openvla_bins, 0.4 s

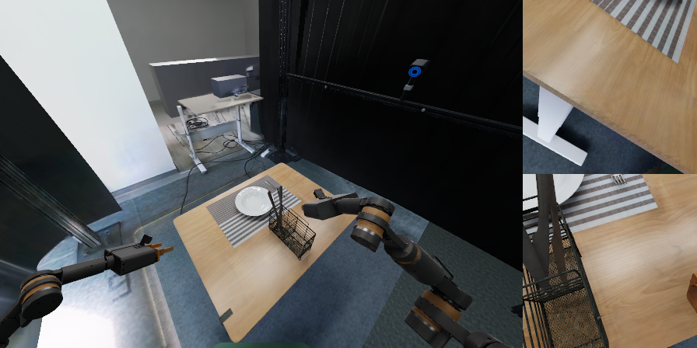R 193 117 631, -21 17 96, 95 -21 25, 72. L -359 269 623, 54 7 84, 84 -5 -54, 72. Base. Camera 741, 0 -77 -64

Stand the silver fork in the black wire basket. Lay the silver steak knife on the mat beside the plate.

128 128 128 128 128 128 255 128 128 128 128 128 128 255 140 118 133
